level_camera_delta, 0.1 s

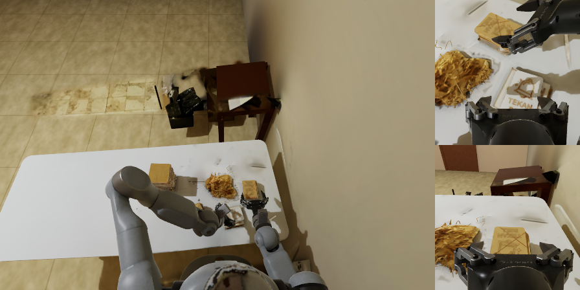R 198 1194 373, -8 50 86, 100 0 9, 101. L 78 1212 260, 38 87 31, 60 3 -80, 86. Camera 1274, 1 88 48, 100 -1 0

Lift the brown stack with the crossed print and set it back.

R500500500500500500501 L509495504504492493501
